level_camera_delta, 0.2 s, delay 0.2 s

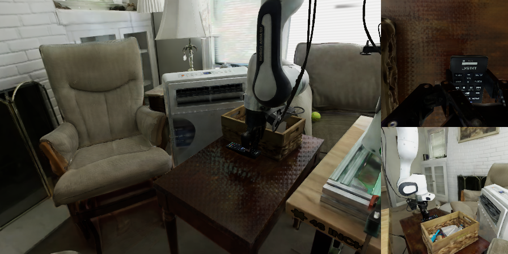R 193 446 687, -6 100 -2, -67 -6 -74, 44. Camera 523, -3 44 90, 100 7 0

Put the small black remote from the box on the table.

R500538502500506500461
